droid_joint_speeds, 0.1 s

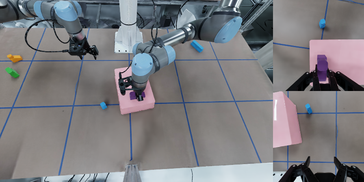R joints 32 -78 129 -100 111 67, 329 -274 172, 0 0 -100, -1 -100 0, 87. L joints -43 -151 -70 -87 -119 23, 595 36 149, 0 -1 -100, -99 -16 0, 32. Camera 861 -12 789, -42 6 -91, 5 100 5

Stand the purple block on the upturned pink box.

[0.00, 0.00, 0.00, 0.00, 0.00, 0.00, 0.00, 0.00, -0.01, 0.02, -0.02, 0.00, 0.00, 1.00]
